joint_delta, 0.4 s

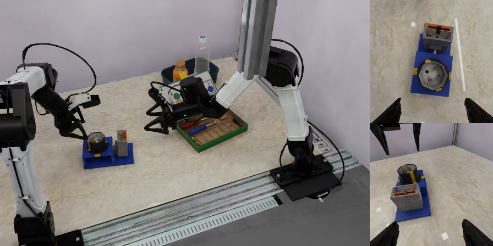R joints 46 111 52 39 -23 -5, 310 10 105, 33 89 -32, 93 -36 -6, 82. L joints -15 102 84 -68 30 77, 312 226 137, -7 -49 -87, -100 8 4, 79. Camera -643 245 909, 72 -27 -64, -36 -93 -1

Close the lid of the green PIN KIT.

R464402535281588548501 L517483566414504542501
